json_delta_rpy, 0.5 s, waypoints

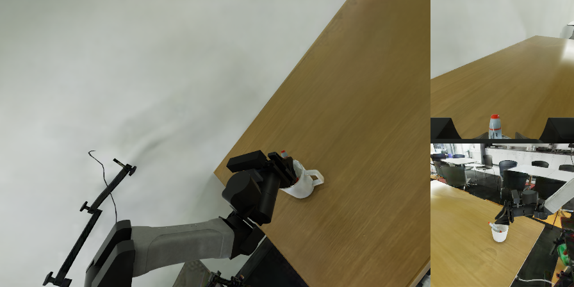R 577 -24 123, 94 31 -17, 31 -95 -1, 36. Camera 372 -399 547, 28 84 -46, 46 -54 -71

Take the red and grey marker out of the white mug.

{"arm": {"position": {"x": 22.4, "y": 13.7, "z": -16.2}, "rotation": {"roll": 0.2, "pitch": 1.0, "yaw": 0.8}}}
